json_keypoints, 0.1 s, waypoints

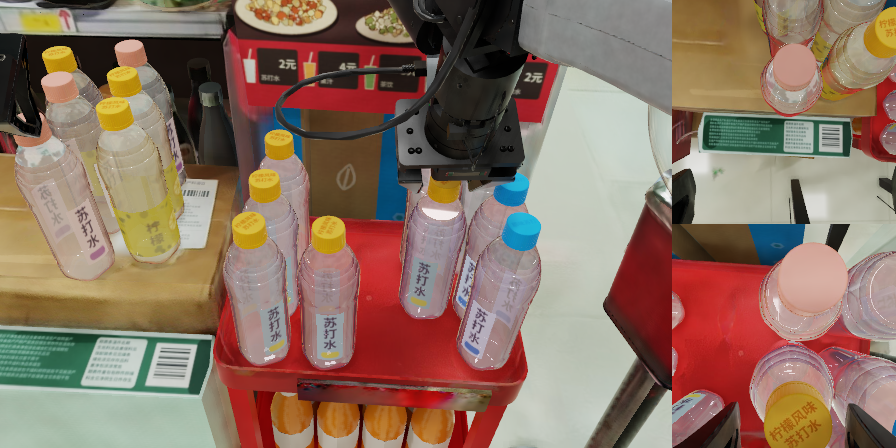R 339 -112 199, 38 -4 -92, -1 -100 4, 52. L 281 278 306, 47 -1 -88, 1 -100 1, 98. Camera -85 1 551, 72 -2 -70, -1 -100 1
{"right": {"points": [293.4, -107.4, 310.3, 339.6, -75.8, 198.1, 338.6, -148.2, 200.8]}, "left": {"points": [224.0, 278.3, 411.6, 281.1, 218.6, 306.3, 280.5, 336.8, 305.3]}}

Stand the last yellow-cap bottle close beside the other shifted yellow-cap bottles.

{"right": {"points": [292.4, -110.6, 308.2, 340.2, -74.7, 197.9, 340.4, -148.0, 198.4]}, "left": {"points": [224.0, 278.3, 411.6, 281.0, 218.5, 306.4, 280.4, 336.7, 305.3]}}
